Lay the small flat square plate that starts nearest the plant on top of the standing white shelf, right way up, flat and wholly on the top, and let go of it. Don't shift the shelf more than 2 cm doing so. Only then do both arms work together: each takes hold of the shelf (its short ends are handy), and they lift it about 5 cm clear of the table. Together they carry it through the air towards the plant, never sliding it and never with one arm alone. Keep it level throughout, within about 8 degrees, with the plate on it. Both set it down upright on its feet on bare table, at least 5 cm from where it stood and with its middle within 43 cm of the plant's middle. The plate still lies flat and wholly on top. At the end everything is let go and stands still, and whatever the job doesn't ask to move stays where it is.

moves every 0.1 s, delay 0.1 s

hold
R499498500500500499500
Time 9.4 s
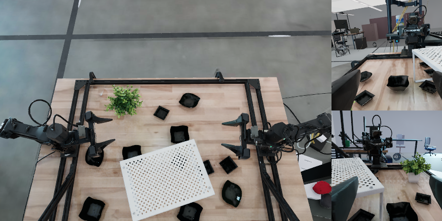C565 R554709321401495512512496599080 L447711327598495519520511403080

R498496502500501497500
R498494503500501496500
R496492503501501494500
R494491504501502493500
R492489505500503492500
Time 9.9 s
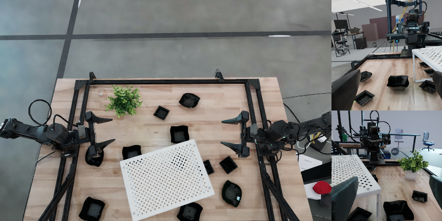C565 R552706323401501514514493599080 L447711327598495519520511403080

R489490505500503490500
R486489505499503489500
R483490506499503489500
R479491507499503488500
R475493509499504487500
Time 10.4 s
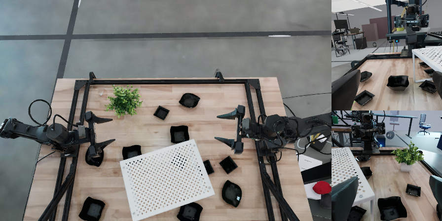C565 R546701326404519519518491598080 L447711327598495519520511403080

R472495510498504487500
R468498511497505487500
R465502514496505486500
R463507516496505485500
R462512519496506485500
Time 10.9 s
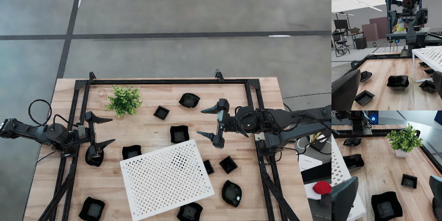C565 R530701332414543525523490597080 L447711327598495519520511403080

R461517520495506486500
R461522523494506486500
R462526525493506486500
R464530526493506487500
R467535528493507487500
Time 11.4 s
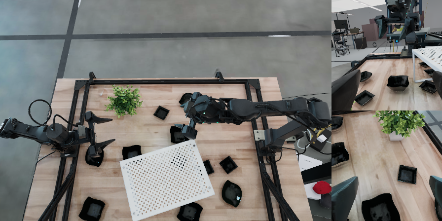C565 R510712343430566528531493595080 L447711327598495519520511403080

R471538529494507488500
R475539528493506489500
R478541526493506489500
R482540525494506490500
R486540523494505491500
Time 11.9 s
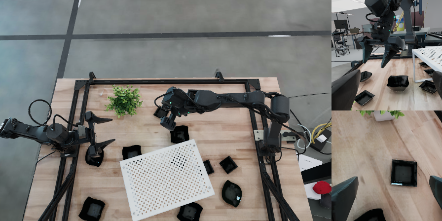C565 R497731357448581526541497591080 L447711327598495519520511403080

R489537521494505492500
R492533519495505493500
R494529516496504494500
R496524512496503496500
R498517509497502497500
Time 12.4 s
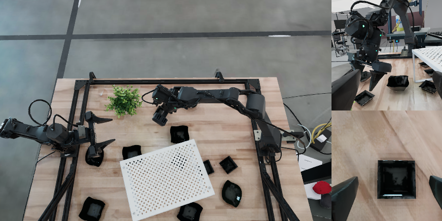C565 R493748367461589523548498588080 L447711327598495519520511403080

R499510505
R500504502
hold
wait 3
R501505500
R501508499
